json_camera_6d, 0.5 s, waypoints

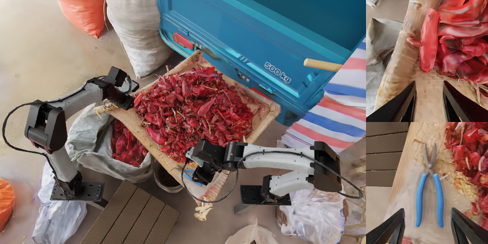R 60 207 868, -43 46 78, 46 -63 63, 60. L -258 -89 1027, 20 16 97, 83 49 -25, 36. Camera 1428, 3 -50 -87
{"right": {"position": [0.060, 0.207, 0.868], "rotation": [-0.779, -0.624, -0.065, 0.455, -0.633, 0.626], "gripper": 0.060}, "left": {"position": [-0.258, -0.089, 1.027], "rotation": [0.520, -0.854, 0.039, 0.832, 0.495, -0.251], "gripper": 0.036}}

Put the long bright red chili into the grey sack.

{"right": {"position": [0.043, 0.230, 0.906], "rotation": [-0.824, -0.560, -0.089, 0.384, -0.667, 0.638], "gripper": 0.060}, "left": {"position": [-0.247, -0.087, 1.074], "rotation": [0.580, -0.814, 0.025, 0.786, 0.551, -0.282], "gripper": 0.036}}
